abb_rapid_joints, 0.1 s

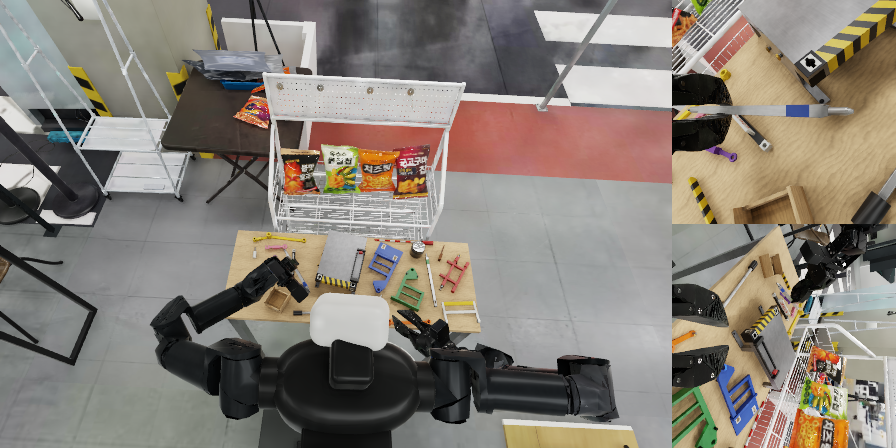R joints -28 -101 96 -138 -39 -26 -20, 266 -186 190, 69 59 -42, 65 -76 -1, 23. L joints -38 53 -64 -111 -53 12 -55, 489 184 77, 50 -13 -85, -52 74 -42, 10. Camera -125 42 1408, 52 -1 -85, 2 -100 3
T_ROB_R: MoveAbsJ [-27.6,-101.0,96.3,-138.0,-39.4,-25.7,-20.0], vmax, fine, tool0;
T_ROB_R: g_MoveTo 22.5;
T_ROB_L: MoveAbsJ [-37.5,53.2,-63.8,-110.6,-52.6,11.7,-55.2], vmax, fine, tool0;
T_ROB_L: g_MoveTo 10.1;

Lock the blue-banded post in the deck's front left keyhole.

T_ROB_R: g_MoveTo 23.3;
T_ROB_L: MoveAbsJ [-33.4,55.2,-60.1,-113.7,-47.4,17.7,-52.2], vmax, fine, tool0;
T_ROB_L: g_MoveTo 0.0;
